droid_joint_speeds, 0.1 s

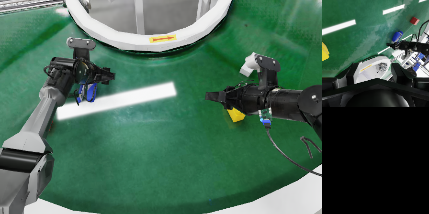R joints 0 91 -63 56 45 -31, 387 -166 193, 50 58 -64, -17 79 59, 61. L joints -13 146 -126 0 45 -1, 598 163 16, 49 -10 -87, 21 98 1, 74. Camera 35 6 829, 47 -4 -88, -9 -100 0

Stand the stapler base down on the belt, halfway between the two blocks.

[0.00, 0.00, 0.00, 0.00, 0.00, 0.00, 0.29, 0.00, 0.00, -0.01, 0.00, 0.01, 0.00, 0.14]
